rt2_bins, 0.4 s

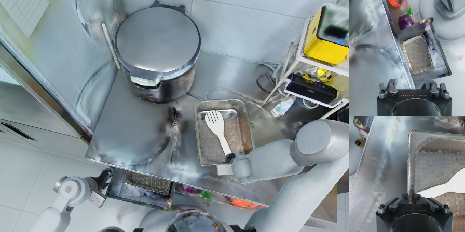R 317 -222 656, 32 1 -95, 95 4 32, 12. L 255 299 689, 31 -22 -92, -75 55 -38, 64. Camera 65 41 1821, 39 -2 -92, -3 -100 1

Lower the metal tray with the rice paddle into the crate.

0 129 131 128 128 128 134 255 135 122 139 128 129 122 94
